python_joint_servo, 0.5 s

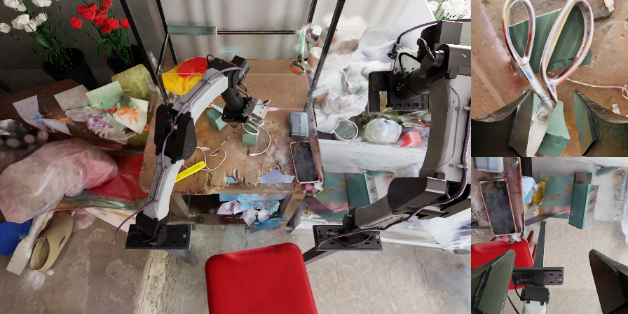R joints -11 87 110 -86 -4 -10, 281 -358 300, 46 -1 -89, 1 -100 1, 87. L joints -29 136 130 -78 22 84, 405 48 92, -9 -37 -92, -92 39 -7, 46. Camera -164 37 855, 48 2 -88, 1 -100 -2
right.servo_j([-0.193, 1.511, 1.924, -1.507, -0.077, -0.183])
right.gripper.move(0.087)
left.servo_j([-0.511, 2.370, 2.278, -1.369, 0.378, 1.458])
left.gripper.move(0.046)

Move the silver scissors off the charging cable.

left.servo_j([-0.514, 2.338, 2.193, -1.270, 0.377, 1.446])
